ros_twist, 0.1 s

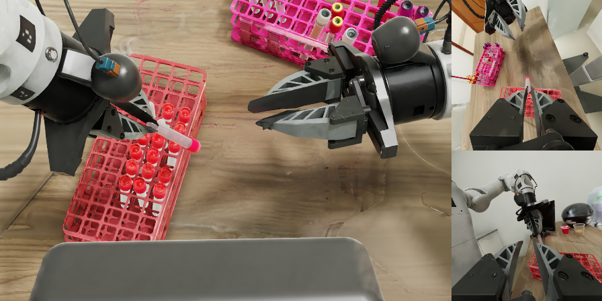R 339 -52 242, -22 98 1, 93 21 -29, 26. L 346 57 210, 11 -52 -85, -95 19 -24, 9. Camera 6 -4 842, 44 -2 -90, -1 -100 1

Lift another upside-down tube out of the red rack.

right_twist: {linear: {x: 0.000, y: 0.000, z: 0.000}, angular: {x: 0.00, y: 0.00, z: 0.00}}
right_gripper: {position: 0.026}
left_twist: {linear: {x: -0.058, y: 0.027, z: 0.033}, angular: {x: -1.15, y: 0.55, z: 0.77}}
left_gripper: {position: 0.000}
